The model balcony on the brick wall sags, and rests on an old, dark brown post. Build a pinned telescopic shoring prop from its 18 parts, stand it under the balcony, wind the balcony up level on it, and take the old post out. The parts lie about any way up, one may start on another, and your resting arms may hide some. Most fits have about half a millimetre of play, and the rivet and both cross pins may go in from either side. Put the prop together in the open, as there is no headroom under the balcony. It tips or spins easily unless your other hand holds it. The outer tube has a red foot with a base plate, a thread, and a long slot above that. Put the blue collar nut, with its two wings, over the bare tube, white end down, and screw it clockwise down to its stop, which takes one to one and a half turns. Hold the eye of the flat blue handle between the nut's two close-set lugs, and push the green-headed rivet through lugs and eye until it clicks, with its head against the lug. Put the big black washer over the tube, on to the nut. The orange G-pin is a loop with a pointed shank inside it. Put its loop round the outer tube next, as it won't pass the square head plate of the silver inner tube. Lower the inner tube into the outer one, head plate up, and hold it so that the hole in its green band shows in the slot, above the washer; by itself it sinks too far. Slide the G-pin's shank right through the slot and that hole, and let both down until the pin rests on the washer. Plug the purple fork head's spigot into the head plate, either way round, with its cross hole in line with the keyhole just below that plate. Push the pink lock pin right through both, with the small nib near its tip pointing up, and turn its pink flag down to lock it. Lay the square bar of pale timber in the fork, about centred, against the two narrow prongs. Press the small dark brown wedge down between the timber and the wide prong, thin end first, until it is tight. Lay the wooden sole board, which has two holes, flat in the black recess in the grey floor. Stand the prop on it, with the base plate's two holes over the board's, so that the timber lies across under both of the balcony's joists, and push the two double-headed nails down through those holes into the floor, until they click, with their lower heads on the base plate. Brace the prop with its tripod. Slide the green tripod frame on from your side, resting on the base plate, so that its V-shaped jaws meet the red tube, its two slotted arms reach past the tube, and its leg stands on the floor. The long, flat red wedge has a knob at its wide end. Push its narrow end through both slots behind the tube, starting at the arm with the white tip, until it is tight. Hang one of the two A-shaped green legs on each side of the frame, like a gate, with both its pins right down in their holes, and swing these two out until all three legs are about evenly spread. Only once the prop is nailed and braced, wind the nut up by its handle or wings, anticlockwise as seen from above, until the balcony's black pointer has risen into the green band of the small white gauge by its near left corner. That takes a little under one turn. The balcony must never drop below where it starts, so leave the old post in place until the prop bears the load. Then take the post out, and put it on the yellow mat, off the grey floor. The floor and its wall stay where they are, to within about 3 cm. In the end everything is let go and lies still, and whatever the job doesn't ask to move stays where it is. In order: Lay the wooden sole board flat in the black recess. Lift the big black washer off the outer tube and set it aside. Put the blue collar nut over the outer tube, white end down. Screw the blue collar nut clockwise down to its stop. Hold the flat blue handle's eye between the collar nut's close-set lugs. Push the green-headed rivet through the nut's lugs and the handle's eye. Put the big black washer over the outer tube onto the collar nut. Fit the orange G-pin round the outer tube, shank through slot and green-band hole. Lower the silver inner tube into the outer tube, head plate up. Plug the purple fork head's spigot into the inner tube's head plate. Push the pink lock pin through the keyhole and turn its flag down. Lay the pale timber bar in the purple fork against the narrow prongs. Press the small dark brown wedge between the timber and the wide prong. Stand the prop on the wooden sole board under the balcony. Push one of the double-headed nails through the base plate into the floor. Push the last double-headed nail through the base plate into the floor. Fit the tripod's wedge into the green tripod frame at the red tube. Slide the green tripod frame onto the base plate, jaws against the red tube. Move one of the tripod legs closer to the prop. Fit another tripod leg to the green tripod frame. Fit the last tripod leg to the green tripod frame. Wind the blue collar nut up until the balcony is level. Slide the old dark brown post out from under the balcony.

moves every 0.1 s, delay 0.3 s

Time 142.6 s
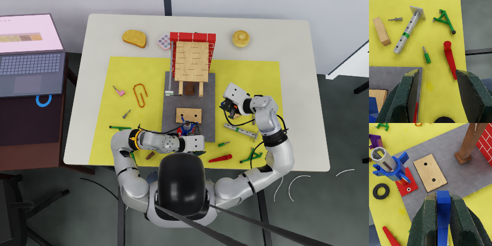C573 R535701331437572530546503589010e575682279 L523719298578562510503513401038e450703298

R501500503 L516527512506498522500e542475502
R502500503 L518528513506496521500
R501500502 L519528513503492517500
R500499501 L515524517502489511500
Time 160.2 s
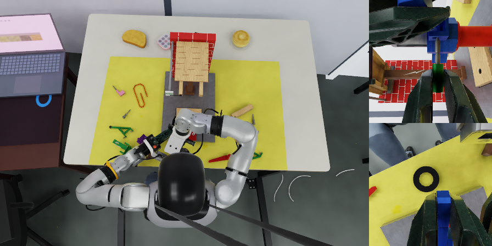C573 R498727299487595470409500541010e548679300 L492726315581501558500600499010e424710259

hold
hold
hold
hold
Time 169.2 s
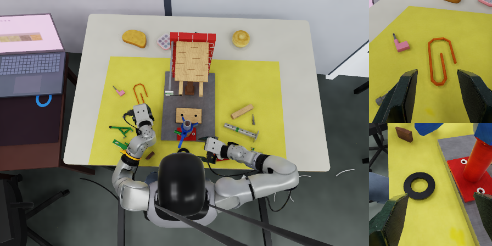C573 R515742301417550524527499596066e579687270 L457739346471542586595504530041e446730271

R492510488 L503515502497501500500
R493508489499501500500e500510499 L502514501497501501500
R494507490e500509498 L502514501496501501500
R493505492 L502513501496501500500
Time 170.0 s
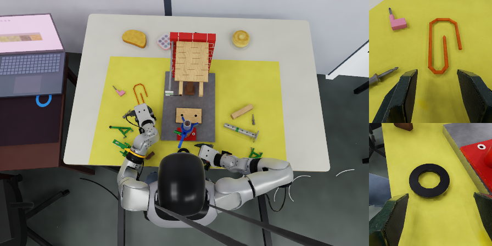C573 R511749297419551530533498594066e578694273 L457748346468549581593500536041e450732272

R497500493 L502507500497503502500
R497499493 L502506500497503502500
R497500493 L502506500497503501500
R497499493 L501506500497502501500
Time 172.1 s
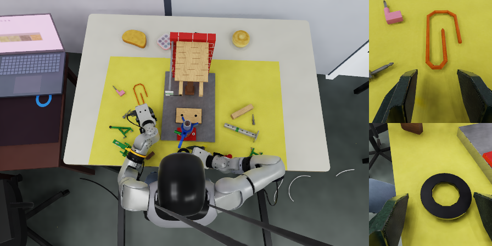C573 R503753295417548527531500595066e575702277 L458751347469551581594501535041e450732272

R501501505
R501500504
R501500503
R501500504
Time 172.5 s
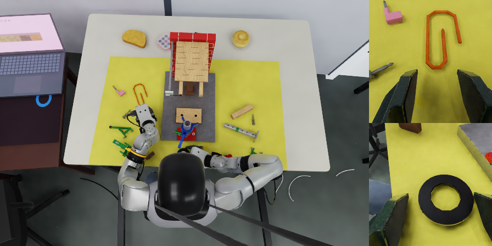C573 R502754296417549527531500595066e574703278 L458751347469551581594501535041e450732272

R501500503
R501500502
hold
hold
R500500501500500500460
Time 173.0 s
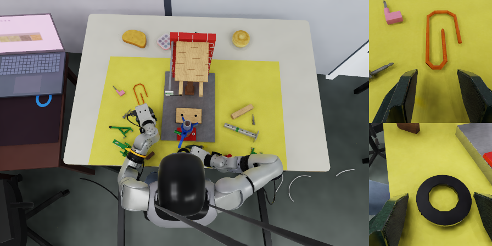C573 R502754296417549528532500595066e574703278 L458751347469551581594501535041e450732272

R500500501500500500460
R500500500500500500460
R500500500500500500460
R500500499500500500460
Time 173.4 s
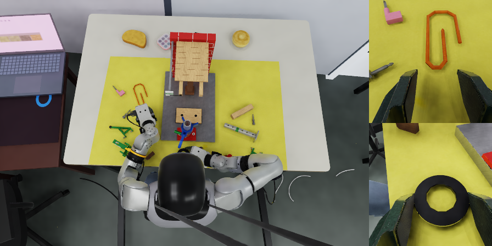C573 R502754297417549528532500595053e574703279 L458751347469551581594501535041e450732272

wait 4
R502487500
R504474499
R515472496502501504490
R524479490504501508490
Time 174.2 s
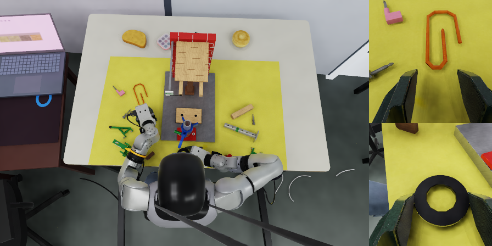C573 R502754297418549528532499595054e575702278 L458751347469551581594501535041e450732272

R529484490505502509490
R531474495506499509490
R535464501506497508490
R528452509504494505490
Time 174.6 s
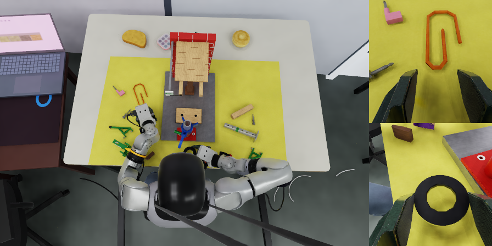C573 R510747297417546533536498593054e578694272 L458751347469551581594501535041e450732272

R518445515500491502490
R508441519498489499490
R503443519495489498490
R497445522494488497490
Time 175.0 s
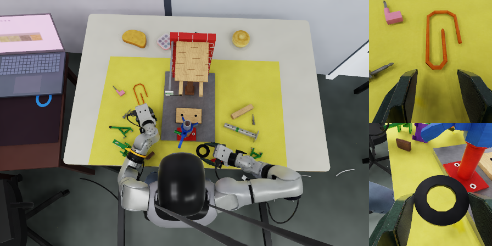C573 R521734298414539533532493594054e580684263 L458751347469551581594501535041e450732272

R493445525494488496490
R486458526495489495490
R480469524495491496490
R478478522496493497490
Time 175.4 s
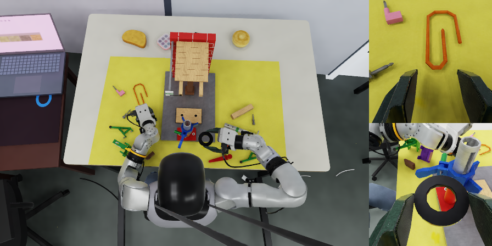C573 R521713305411543517516495599054e579677259 L458751347469551581594501535041e450732272

R486483518498497498490
R489494514
R489502511501500501490
R486504510e496510514
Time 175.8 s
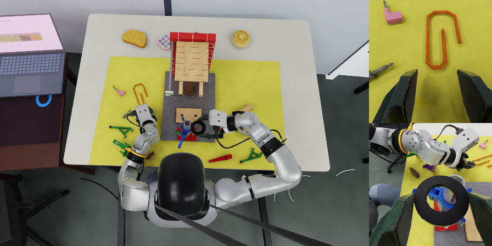C573 R514705311413549503503499600054e577678271 L458751347469551581594501535041e450732272

R489504510e496510512
R491500509
R492496509504501501490
R493498508
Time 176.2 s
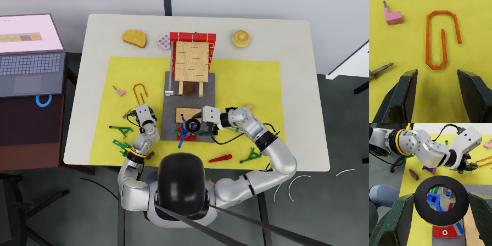C573 R509707314413550499500503600054e575680277 L458751347469551581594501535041e450732272

R494499507
R494499507502500501490
R494500507
R496499506
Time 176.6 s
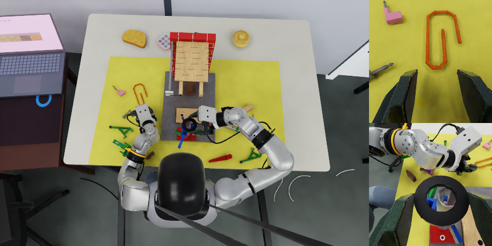C573 R507708315413550500500501600054e574682280 L458751347469551581594501535041e450732272

R499497506
R500496505
R500495504
R499495504
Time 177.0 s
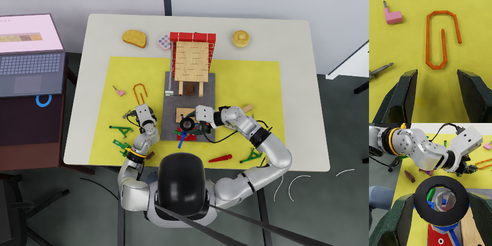C573 R505709316414550499499501600054e574682281 L458751347469551581594501535041e450732272

R499495504
R500496503
R499496502
R499497501
hold
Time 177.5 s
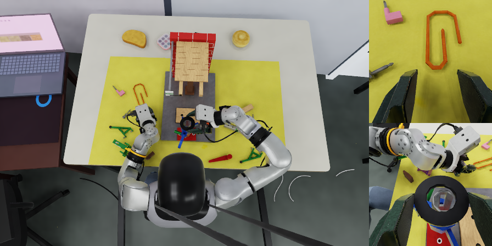C573 R505709317413550500500500600054e573682281 L458751347469551581594501535041e450732272

hold
hold
hold
R499502500
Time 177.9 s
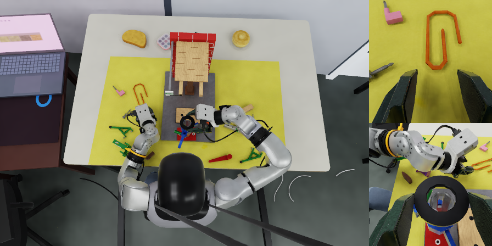C573 R505709317413549501500499600054e573682281 L458751347469551581594501535041e450732272

R499504501
R499504501
R501504501
R501504501
R501504500
R501504500
R501503500
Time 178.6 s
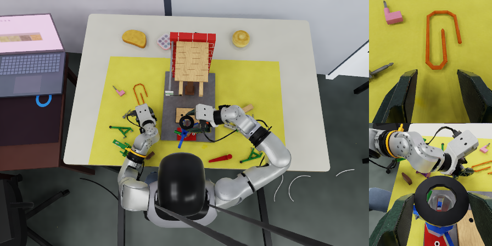C573 R504709317413549500500499600054e573683282 L458751347469551581594501535041e450732272

R501502500
hold
hold
hold
hold
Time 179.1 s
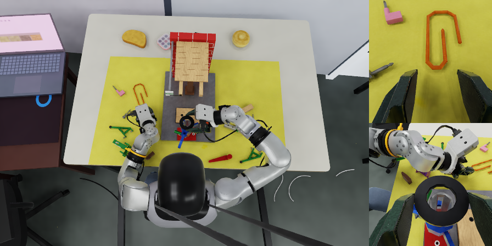C573 R504709317413549500500499600054e573683282 L458751347469551581594501535041e450732272

R500503500
R500505500
R500505500
R499505500
R499505500
R499505500
R499503500
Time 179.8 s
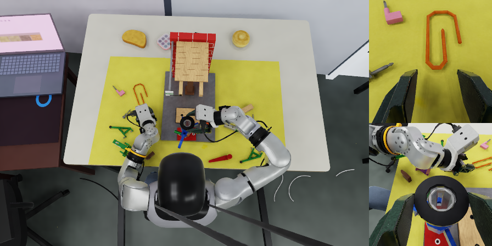C573 R505711318413550501501500600054e573683282 L458751347469551581594501535041e450732272

hold
hold
hold
R499506500
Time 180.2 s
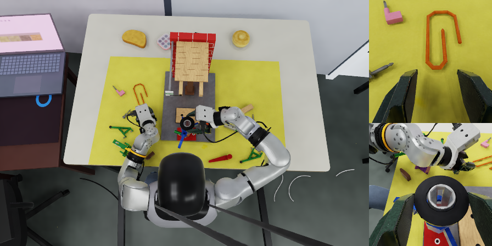C573 R505713318413550501500500600054e573684282 L458750347469551581594501535041e450732272

R500512500
R500510500
R499509500500500501490
R499509500
R500510500
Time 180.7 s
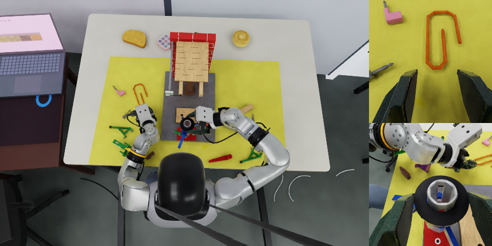C573 R505715318413549500500500600054e573685282 L458750347469551581594501535041e450732272

R500506500
R499506500
R499506500
R500508500
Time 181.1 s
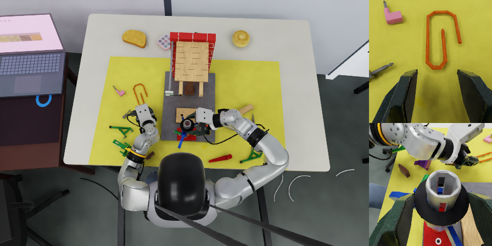C573 R505719318413549500500500600054e573687282 L458750347469551581594501535041e450732272

R500508500
R500506500
R499502501
R499500500
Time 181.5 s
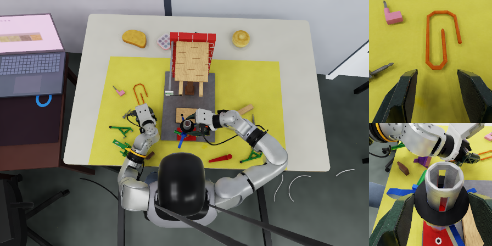C573 R505721318413549500500500600054e573688283 L458750347469551581594501535041e450732272

hold
hold
R500500500500500500514
R500500500500500500508
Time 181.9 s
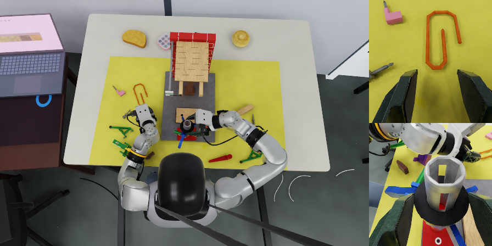C573 R505722318413549500500500600054e573689283 L458750347469551581594501535041e450732272

R500500500500500500505
hold
hold
hold
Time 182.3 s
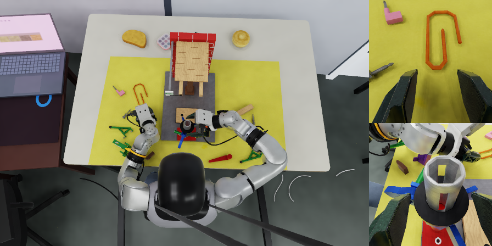C573 R505722318413549500500500600062e573689283 L458750347469551581594501535041e450732272

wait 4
R509494500
R519489500
R528483500
R530479501
R534483500500502498500
R537488500499503496500
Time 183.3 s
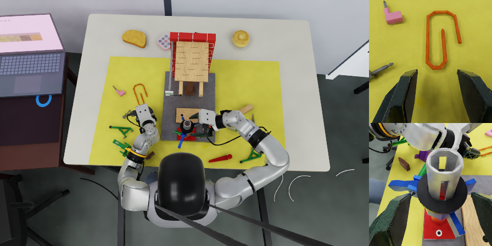C573 R509721317413549500500501600061e575687280 L458750347469551581594501535041e450732272

R540492499499503494500
R540500499498504491500
R541509499498505487500
R538513499497506486500
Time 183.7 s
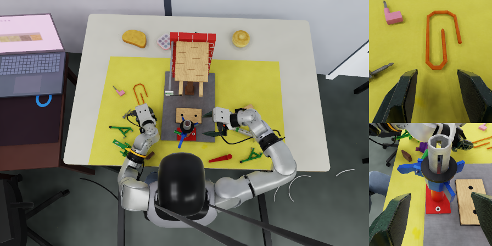C573 R522716317415552501503502600061e577683274 L458750347469551581594501535041e450732272

R539516499496507485500
R540518498496508484500
R536517499497507486500
R537518498497507485500
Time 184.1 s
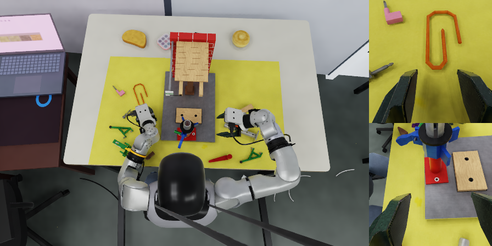C573 R535719317423564504508503600061e578681270 L458750347469551581594501535041e450732272

R539519498496508484500
R538518497496508485500
R538518497496508485500
R540519496496508485500
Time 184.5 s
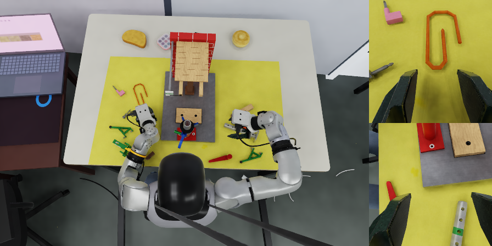C573 R547724316436577507515504599061e579680268 L458750347469551581594501535041e450732272

R538517496496507486500
R539518496496508485500
R539517496496507485500
R537517496496507485500
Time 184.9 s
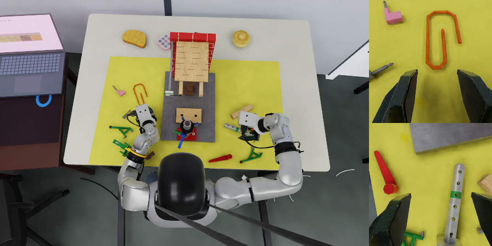C573 R558730316451587508523504597061e579680267 L458750347469551581594501535041e450732272

R526511497497505490500
R521510497498505492500
R520509497498505493500
R520510497498504493500
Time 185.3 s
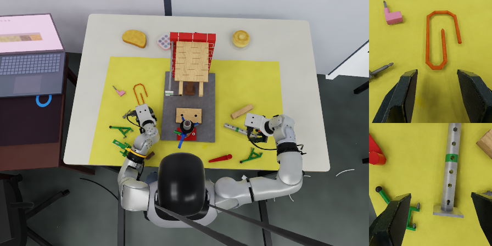C573 R570735315466594508530503595061e579681267 L458750347469551581594501535041e450732272

R517508498498504493500
R515507498498503494500
R513506497498503495500
R513506497499503496500
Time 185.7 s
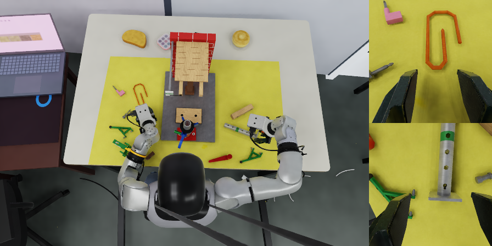C573 R575738315473596507534502594061e579681267 L458750347469551581594501535041e450732272

R512506497499503496500
R513506497498503495500
R510504498498503496500
R508503498499502497500
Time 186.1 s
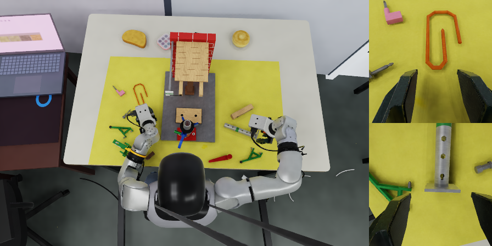C573 R578740314478597507536501593061e579682268 L458750347469551581594501535041e450732272

R506502498
R505502498
R505501497
R504501497
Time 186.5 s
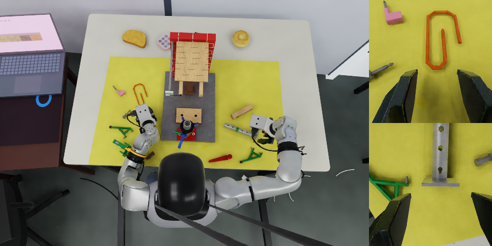C573 R580741314481598507537501593061e579682268 L458750347469551581594501535041e450732272

R504501498
R503501498
R502500499
hold
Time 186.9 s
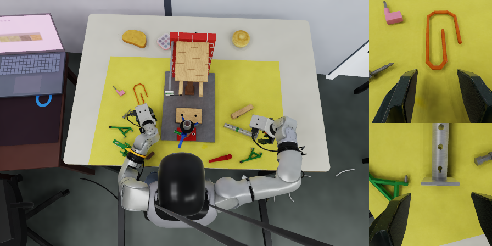C573 R580741314481598506537501593061e579682268 L458750347469551581594501535041e450732272

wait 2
R498511501 L497506510501500500500
R496520502500501499500 L494511517502500499500
R495519502 L493511516
R495517503 L495509510
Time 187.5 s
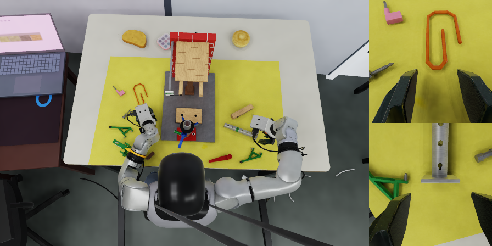C573 R581741314482598506538501593061e579682268 L458751347470551581594500535041e450732272

R493516503501500501500 L497506508
R494516503 L498505507
R495512502 L499504506
R495510502501500500500 L499503504
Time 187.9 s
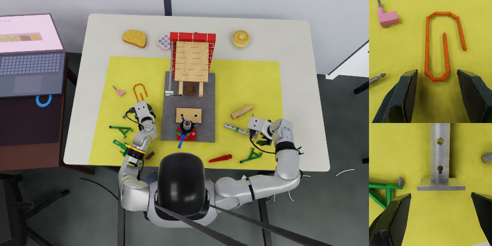C573 R581748314484599506539500592061e579684270 L456754352470550581594499535041e451731274

R496508502 L500503502
R495509501 L500503500
R495510501 L500503499
R495509501 L501503499
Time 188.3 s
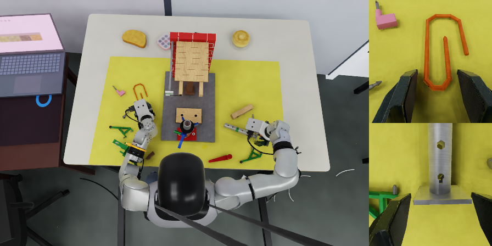C573 R580752315485599508539499592061e579686271 L455754354470549582594498535041e451730275

R496506502 L500503499
R497503501 L500502499
R498502501 L500502499
R497501500 L500502499
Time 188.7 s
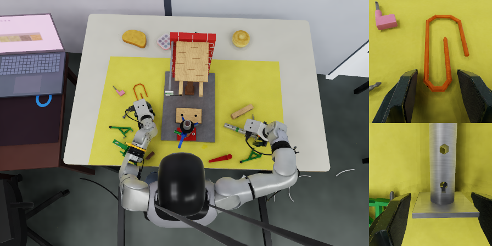C573 R579755315485599508539499592061e579687272 L455754354470549582594498535041e451730276

R497501500 L500502499
R497501500 L500502499
R497501500 L501502499
R498501500 L500502499
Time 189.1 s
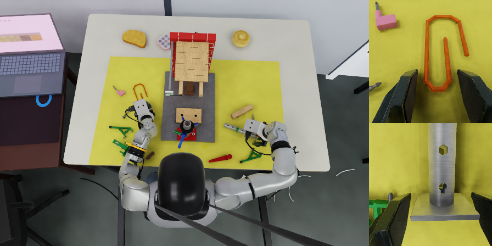C573 R579755315485599508539498592061e579687272 L455754354470549582594499535041e451730276

hold
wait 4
R500500500500500500460 L500501500500500500460
R500500500500500500460 L500501500500500500460
R500500500500500500460 L502501500501500499473
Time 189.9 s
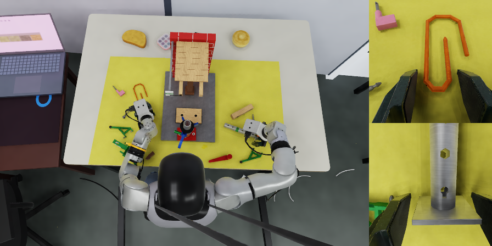C573 R579755315484598508539499592061e579687272 L455754354470549582594499535041e451730276

R500500501500500500460 L502501500500500499473
R500500501500500500460 L502501500500500499473
R500500501500500500460
R500500501
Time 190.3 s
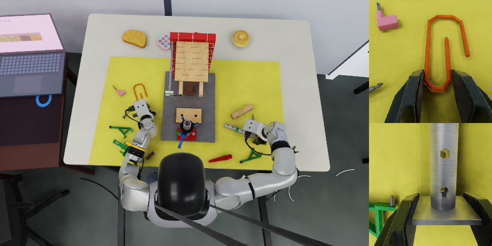C573 R579755315484598508539499592044e579687272 L455754354469548582593499536028e451730276

hold
hold
hold
R500486499
R501472497
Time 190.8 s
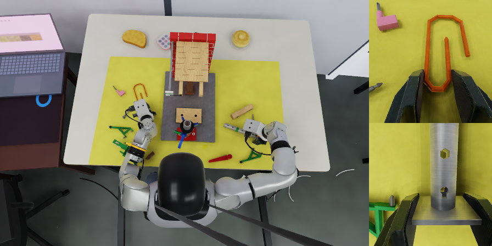C573 R579755315484598507539499592044e579687272 L455754354469548582593499536028e451730276

R503465496504497498490
R507466498509495495490
R507473509513491493490
R505477522517489491490
R506480530519488490490
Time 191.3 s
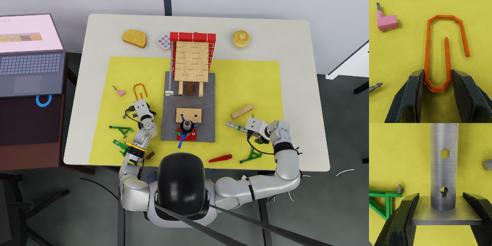C573 R579748315485598509539498592044e579684269 L455754354469548582593499536028e451730276

R508479531520489490490
R508480532520488490490
R509478533521489489490
R508478533520489489490
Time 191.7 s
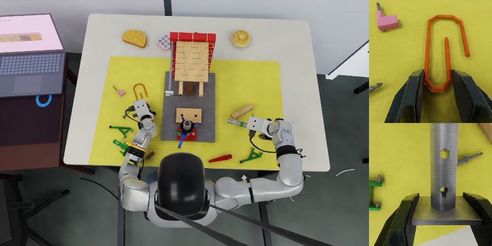C573 R582741321493596527526476594044e579680265 L455754354469548582593499536028e451730276

R504478532520488490490
R503477530520487491490
R501476528520486491490
R498475526519485492490
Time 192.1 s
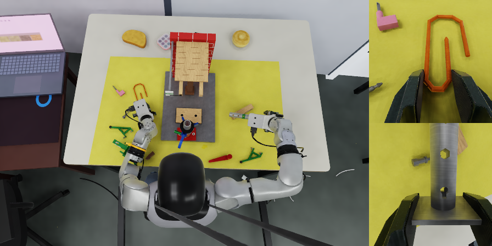C573 R584735331499588547509453588044e579681266 L455754354469548582593499536028e451730276

R497475523518485492490
R496474520517484492490
R494474519517483493490
R491473516517482493490
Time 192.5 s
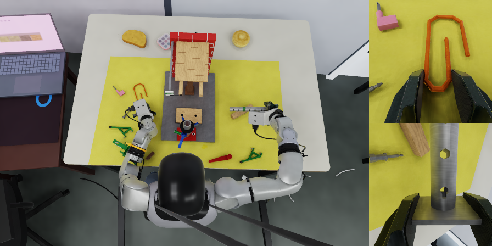C573 R584729340497576565489435575044e579681267 L455754354469548582593499536028e451730276

R489472514516482494490
R487471512516482494490
R486471511515481494490
R486471509515481494490
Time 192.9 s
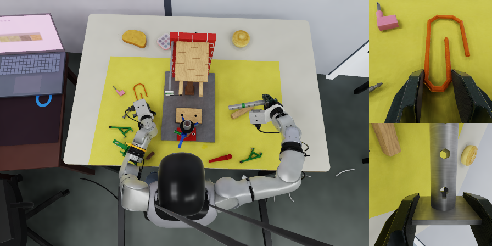C573 R581722346487563576469424558044e579682269 L455754354469548582593499536028e451730276

R486471508515481495490
R485470505515482495490
R484470504515483495490
R482469503516483495490 L501487499500501500490
